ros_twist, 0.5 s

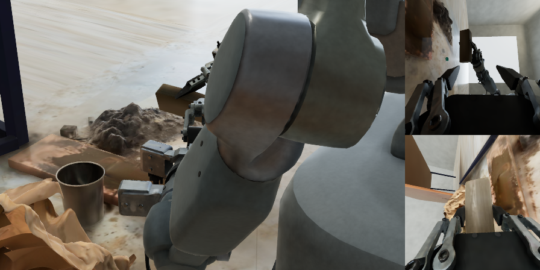R 351 -25 180, 49 79 -38, 0 -43 -90, 54. L 226 97 226, 50 -87 1, 0 0 100, 82. Camera -318 885 697, 51 -73 -46, -82 -57 0

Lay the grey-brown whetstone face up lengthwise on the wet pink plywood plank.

right_twist: {linear: {x: 0.032, y: 0.025, z: -0.055}, angular: {x: -0.53, y: -0.01, z: 0.01}}
right_gripper: {position: 0.030}
left_twist: {linear: {x: -0.028, y: 0.056, z: 0.001}, angular: {x: 0.00, y: 0.00, z: 0.00}}
left_gripper: {position: 0.082}
